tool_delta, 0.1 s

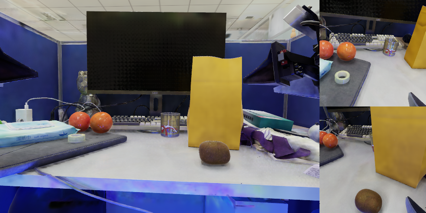R 197 -22 319, -46 21 86, 89 14 44, 89. L -249 -26 287, 36 5 93, 92 -16 -35, 89. Camera 158, 0 6 100, 100 -1 0

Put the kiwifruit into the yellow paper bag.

R475500526513473485500
